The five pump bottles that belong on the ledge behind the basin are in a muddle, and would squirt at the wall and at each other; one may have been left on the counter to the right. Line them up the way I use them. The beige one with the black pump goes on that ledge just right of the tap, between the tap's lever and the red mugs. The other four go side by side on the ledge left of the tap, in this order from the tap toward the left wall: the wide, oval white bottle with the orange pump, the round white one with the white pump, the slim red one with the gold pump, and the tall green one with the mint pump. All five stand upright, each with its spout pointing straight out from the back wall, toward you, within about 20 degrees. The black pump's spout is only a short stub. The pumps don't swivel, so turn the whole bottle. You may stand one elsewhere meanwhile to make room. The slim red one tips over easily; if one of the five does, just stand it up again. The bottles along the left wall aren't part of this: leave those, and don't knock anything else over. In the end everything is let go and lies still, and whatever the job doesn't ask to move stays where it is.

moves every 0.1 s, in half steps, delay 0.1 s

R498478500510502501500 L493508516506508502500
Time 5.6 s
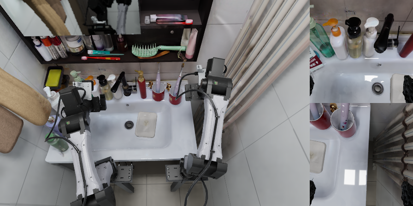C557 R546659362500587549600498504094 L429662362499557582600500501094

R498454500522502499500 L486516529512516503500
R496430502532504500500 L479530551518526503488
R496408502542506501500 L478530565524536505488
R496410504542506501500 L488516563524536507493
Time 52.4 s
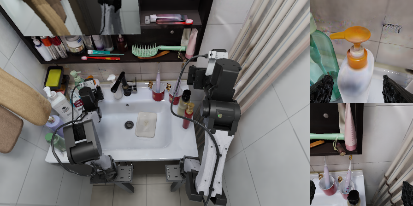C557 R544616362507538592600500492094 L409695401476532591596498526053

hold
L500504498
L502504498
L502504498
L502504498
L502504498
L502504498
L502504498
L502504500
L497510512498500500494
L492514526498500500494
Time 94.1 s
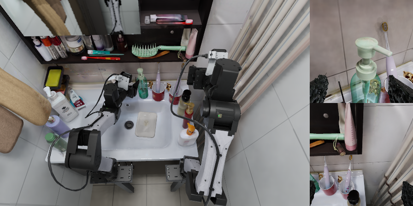C557 R544616362507538592600500492094 L469677401544514589589503455064

L444490471486524507500
L434496472490530503500
L436496470494534504500
L446494471496536502500
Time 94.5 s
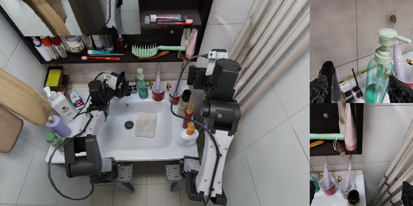C557 R544616362507538592600500492094 L455676398548522585587501450064

L449498475494538502500
L447508479490538501500
L451514481490534499500
L455522483488532499500
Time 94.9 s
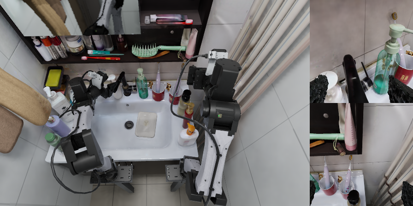C557 R544616362507538592600500492094 L442673397557523579581502441064

L457528487488530499500
L458536497488528499500
L462544502488524497500
L478554507488524499500
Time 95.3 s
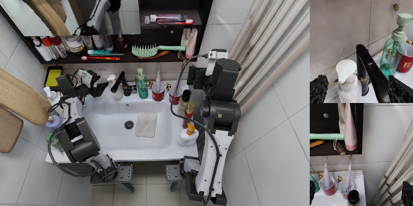C557 R544616362507538592600500492094 L430677399564528571574501433064

L485556511490522499500
L495558516492522502500
L501556516494520502500
L506542508494516500500
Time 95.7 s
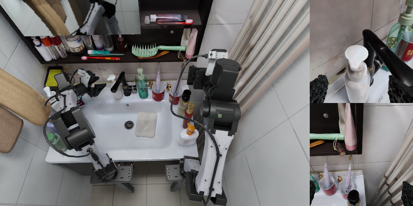C557 R544616362507538592600500492094 L427685403568534565569502427064

L512538507496514498500
L514534507496514498500
L512534509496514498500
L514532507494512498500
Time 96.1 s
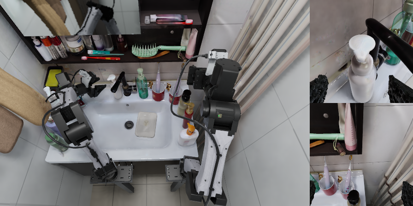C557 R544616362507538592600500492094 L426689405569535563566504425064

L518530503494512496500
L520526503494512496500
L520528505494512496500
L520530503492512496500
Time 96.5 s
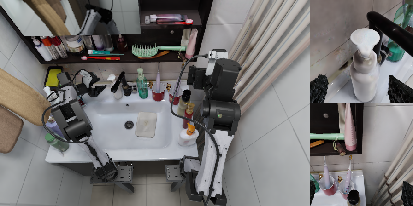C557 R544616362507538592600500492094 L426692407570536561564506423064

L520530501492512494500
L518526499492510494500
L516520497492508494500
L518516495492506494500
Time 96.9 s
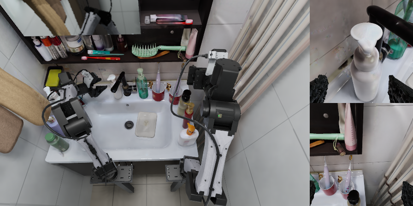C557 R544616362507538592600500492094 L426694408572537559562506421064

L516512497492506492500
L516512497492506492500
L516512497492506492500
L516512495492504492500
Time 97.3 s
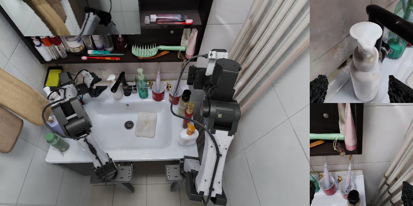C557 R544616362507538592600500492094 L427695408572537558561505421064

L512506495496504494500
L506500496
L504500496
hold
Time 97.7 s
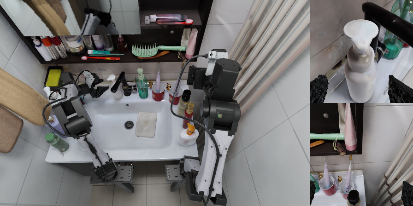C557 R544616362507538592600500492094 L428696407574537556560502420064

hold
hold
hold
hold
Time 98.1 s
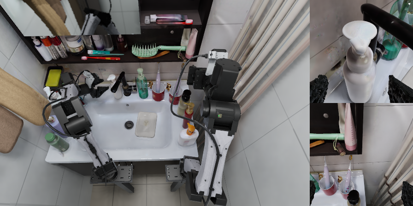C557 R544616362507538592600500492094 L429696407575536556559502419064

L512506509500500500492
L525512516500500500492
L533518522498500500495
L533522524
L524520528
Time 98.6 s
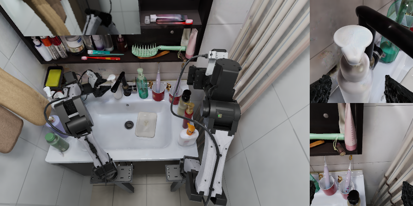C557 R544616362507538592600500492094 L433696409576536554557501418057

L516524527498492502500
L509524523498492504500
L505524520498492504500
L503520520500492504500
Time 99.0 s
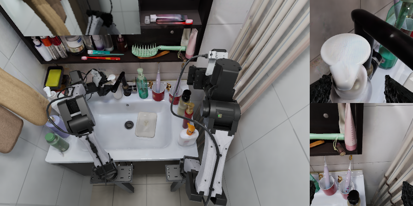C557 R544616362507538592600500492094 L438698411577535553556501417057

L505522520498492504500
L503522518498492504500
L503522518498492504500
L503522518498492504500
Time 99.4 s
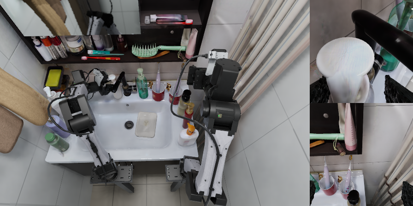C557 R544616362507538592600500492094 L440699413577534553557501418057

L501520516498492506500
L499518514498492506500
L495516510500492506500
L491516510498492504500
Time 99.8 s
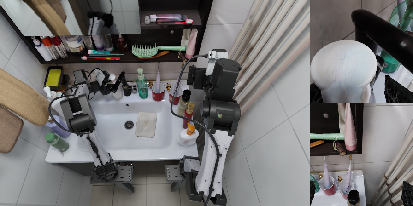C557 R544616362507538592600500492094 L441699414577535553557501418057

L492516508498492504500
L491512510500494504500
L494512506500494504500
L496508506
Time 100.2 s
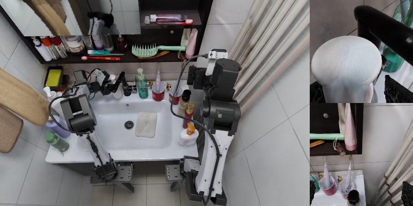C557 R544616362507538592600500492094 L441700415576535555558501419057

L496504502
L498498502
hold
hold
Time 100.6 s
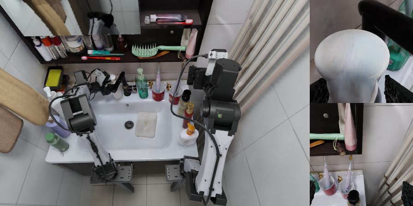C557 R544616362507538592600500492094 L440702415574536556560501420057

hold
L500498498500502500473
L500498498500502500473
L500498500500502500486
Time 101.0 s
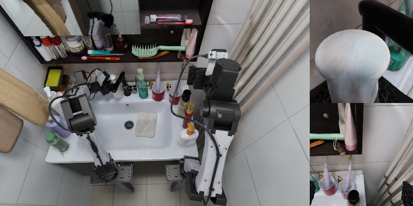C557 R544616362507538592600500492094 L440702415574536556560501420041

L500498498500500500491
L500498498500500500491
L502498498500500500491
L502498498
L500500498
L500490498
L500482498
L502472500
L500462500
L500462500
L500464500
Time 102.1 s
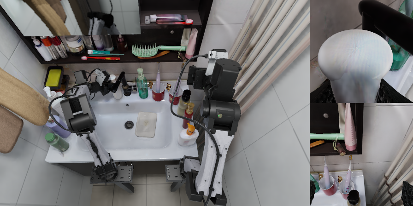C557 R544616362507538592600500492094 L440702415574537555560499420038

L500464502
L500464502506502500490
L500464502508502500490
L500464504508502500490
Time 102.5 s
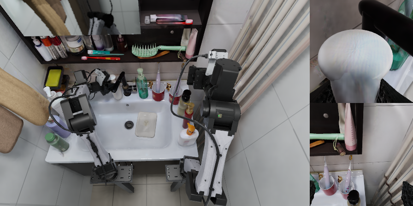C557 R544616362507538592600500492094 L440701415574538555560499420038

L500466504508502500490
L500466504510502501490
L500468504510502503490
L502472502510502503490
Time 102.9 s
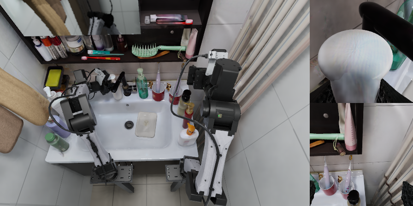C557 R544616362507538592600500492094 L440701415575538555560497420038

L502474502510502503490
L502478502508502500490
L502486502506502500490
L502494502
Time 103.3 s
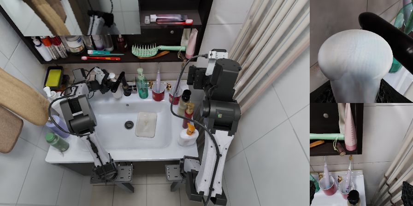C557 R544616362507538592600500492094 L440698415574538556560500420038

hold
hold
L492498498502496498490
L484498493502490500490
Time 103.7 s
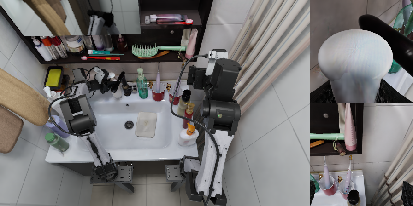C557 R544616362507538592600500492094 L440697415574537556560501420038

L475498488502484500490
L471502484500480500490
L457510483496472500490
L443514487496466500490
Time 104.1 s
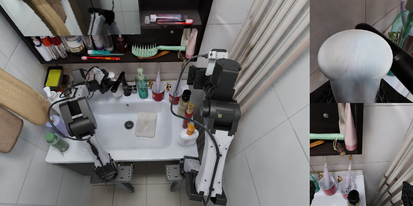C557 R544616362507538592600500492094 L440694413573535559562504421038

L433514486496458500490
L425510485496452502490
L423504487498446500490
L418498491498440500490
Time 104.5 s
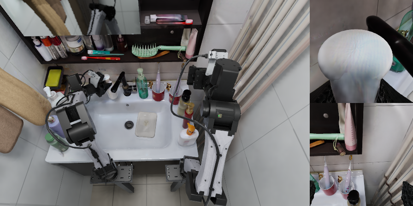C557 R544616362507538592600500492094 L433693409563535569573503432038

L418500499500438498490
L420500505500438498490
L423508521500440496490
L428510532500440496490
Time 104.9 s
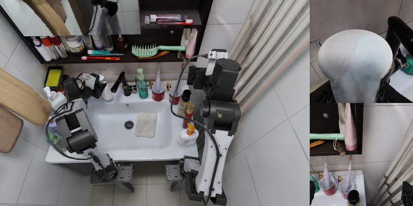C557 R544616362507538592600500492094 L424691407545534582587502451038

L431516544500444496490
L435518548500448496490
L443522549502452496490
L453528541500462496490
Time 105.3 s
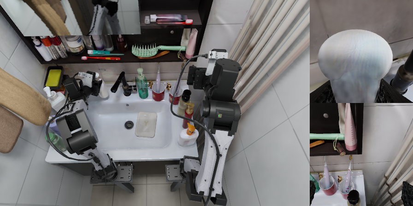C557 R544616362507538592600500492094 L418690411531534589594501467038

L456534539500464496490
L456534537500466498490
L458528538500468500490
L460524538502468500490
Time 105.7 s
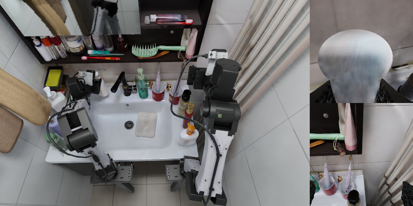C557 R544616362507538592600500492094 L416692414523534591597499476038

L458520538502468500490
L458514540504468500490
L458510538506470502490
L460506534508474502490
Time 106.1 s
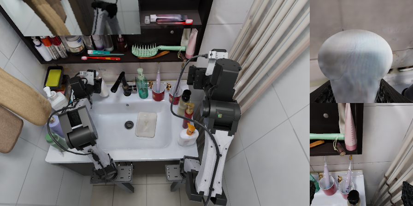C557 R544616362507538592600500492094 L415695416517536592598497482038

L462506528508478502490
L464504526508480502490
L467504524508482502490
L467504524506482504490
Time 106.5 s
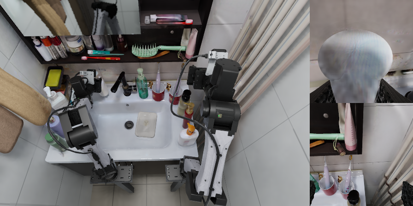C557 R544616362507538592600500492094 L415695417515536592599497485038

L467506522506482504490
L471504518506484504490
L477496513506488502490
L485490509508492502490
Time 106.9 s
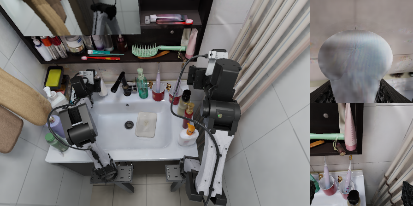C557 R544616362507538592600500492094 L412697419510536593599498490038

L492488506506496502490
L496492504
hold
hold
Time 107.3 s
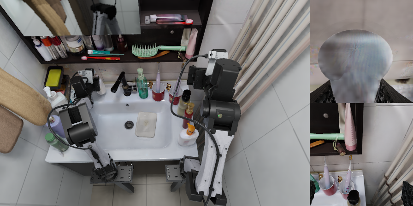C557 R544616362507538592600500492094 L410695420507533594600499493038

hold
L504508500498500500490
L506512502496498498490
L506516504494498498490
L506518504494498496490
L502518502494498498490
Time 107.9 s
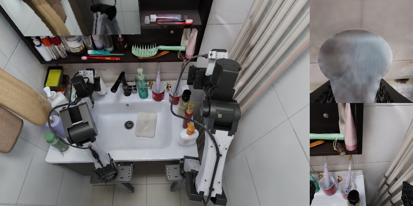C557 R544616362507538592600500492094 L411697421507534594600498493038

L500518500
L500518498
L500520498
L500520498
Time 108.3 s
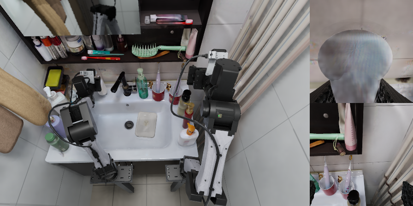C557 R544616362507538592600500492094 L411699421506535593600498494038

L502520496
L502520496
L502520494
L502520492
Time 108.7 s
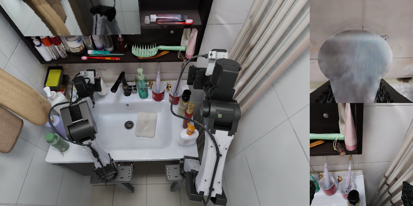C557 R544616362507538592600500492094 L411699422506535594600498494038

L504520492
L505520490
L505520490
L505522490
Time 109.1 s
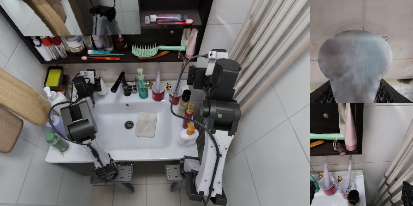C557 R544616362507538592600500492094 L411699422506534594600499494038

L505522490
L505520490
L502516492
L502508496
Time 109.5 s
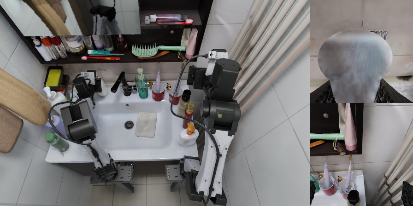C557 R544616362507538592600500492094 L411701421506535593600498494038

hold
hold
hold
L500502500500500498532
L500502500500500498532
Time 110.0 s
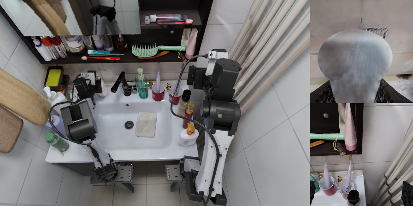C557 R544616362507538592600500492094 L411701421506535594600498494049

L500506498498500498520
L502516494494500498500
L502518494492500498500
L502518494492500498500
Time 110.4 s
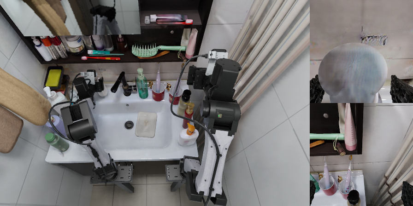C557 R544616362507538592600500492094 L411700422506532594600499494069

L502518494492500498500
L502518494492500498500
L502516494492500498500
L502514496494500498500
L500510496
L500506498
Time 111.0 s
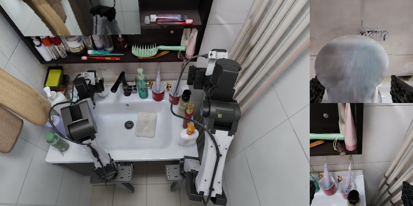C557 R544616362507538592600500492094 L411701421506535594600498494069

hold
hold
hold
L499496486
L498490470
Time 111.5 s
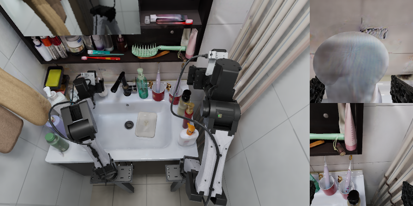C557 R544616362507538592600500492094 L411702421506536593600497494069

L497478456
L495454448
L497428452512500503500
L499422456512498505500
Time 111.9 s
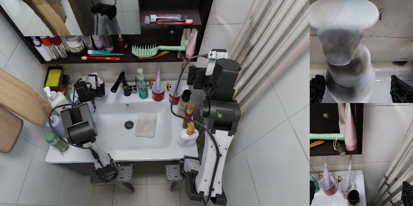C557 R544616362507538592600500492094 L413704414506539592600495495069

L509416454512494505500
L515410449512492503500
L521404443512486503500
L526400441514482501500
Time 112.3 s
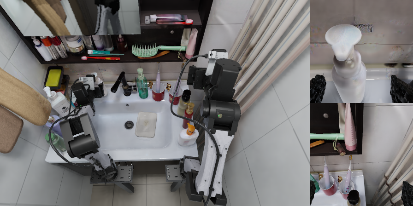C557 R544616362507538592600500492094 L414694407504535594600497497069

L539414444512480501495
L543428448510476501495
L547446453510474501495
L549458453510470499500
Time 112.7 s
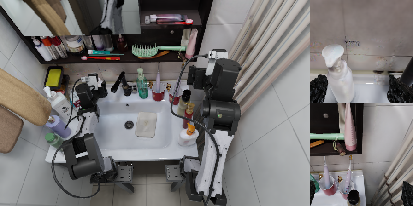C557 R544616362507538592600500492094 L424681399499529596600498502064

L532468462508472498500
L532472464508468500500
L534476464510466501500
L538482466510470501500
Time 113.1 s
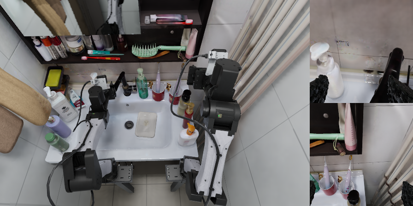C557 R544616362507538592600500492094 L435678394491527596600497510063

L536484470512468501495
L535484478514464501495
L539484482514466501500
L538486494516464501500
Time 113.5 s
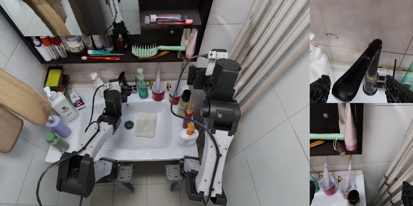C557 R544616362507538592600500492094 L450680389484527595599500517058

L536490504518460501500
L534486508520464499500
L537472516524464497500
L541456524528464494500
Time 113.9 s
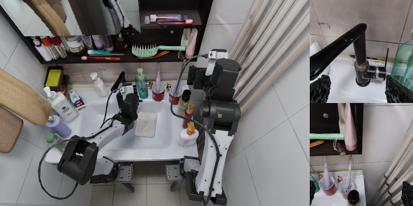C557 R544616362507538592600500492094 L460689389473527592596507527058

L546452531531466492500
L550456533529468492500
L548458533529468492500
L546458531527470492500
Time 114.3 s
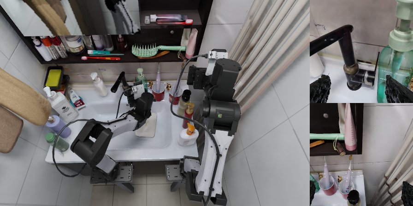C557 R544616362507538592600500492094 L470689393464521591593506535058

L538458526525474491500
L527462522521476491500
L521464519518480493500
L517468517516482493500
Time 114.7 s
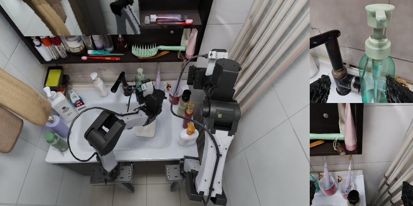C557 R544616362507538592600500492094 L478688397457516589590504543058

L513472513514486495500
L511474513512488495500
L511474513512488495500
L513474513512488495500
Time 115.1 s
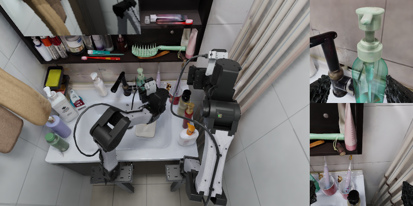C557 R544616362507538592600500492094 L480688399454513588589503546058

L515476513512488495500
L515478511510490495500
L510476509510490495500
L504476506510492495500
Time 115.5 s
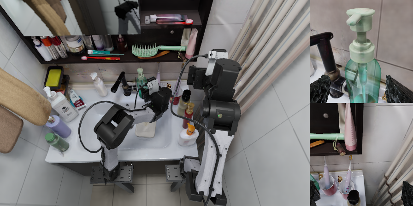C557 R544616362507538592600500492094 L483688400452512587588502548058

L500478504508492496500
L500480504508494496500
L500480504506494496500
L500480504506494496500
